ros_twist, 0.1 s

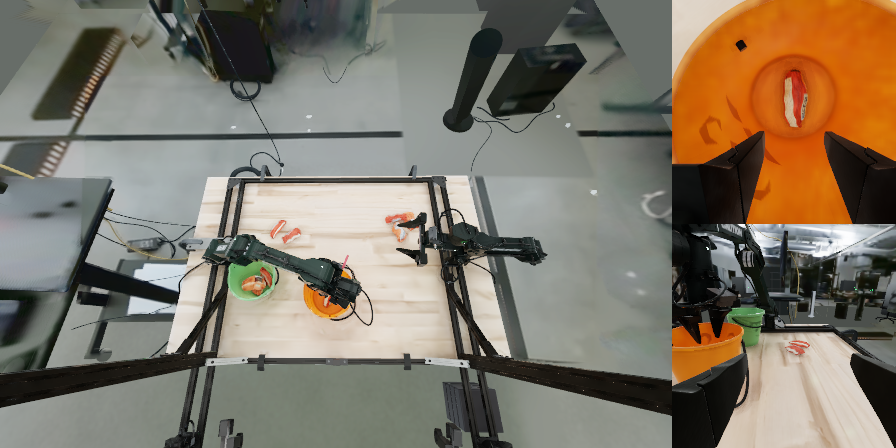R 22 -217 195, 10 99 0, 99 -10 4, 80. L -145 31 128, 1 -2 -100, -53 -85 1, 43. Camera -287 -14 1044, 39 2 -92, 0 -100 -1

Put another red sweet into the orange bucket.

right_twist: {linear: {x: 0.000, y: 0.000, z: 0.000}, angular: {x: 0.00, y: 0.00, z: 0.00}}
right_gripper: {position: 0.080}
left_twist: {linear: {x: 0.141, y: 0.170, z: 0.154}, angular: {x: -0.18, y: -0.18, z: -0.13}}
left_gripper: {position: 0.049}
